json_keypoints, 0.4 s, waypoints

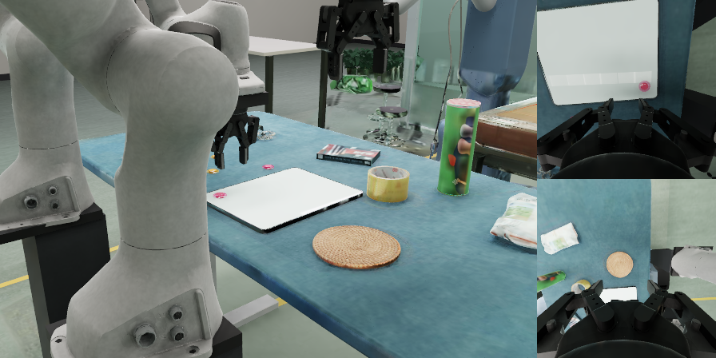R 333 -256 319, 1 -1 -100, -100 2 -1, 85. L 345 120 80, 1 0 -100, -100 2 -1, 50. Camera -265 -823 449, 56 75 -35, 80 -60 0
{"right": {"points": [331.0, -254.4, 439.4, 385.2, -256.4, 320.1, 280.2, -254.7, 318.7]}, "left": {"points": [343.9, 120.1, 199.6, 309.4, 120.4, 79.4, 379.6, 119.1, 79.8]}}

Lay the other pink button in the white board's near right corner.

{"left": {"points": [494.0, 197.3, 192.9, 458.9, 198.1, 72.9, 528.9, 196.4, 72.8]}}
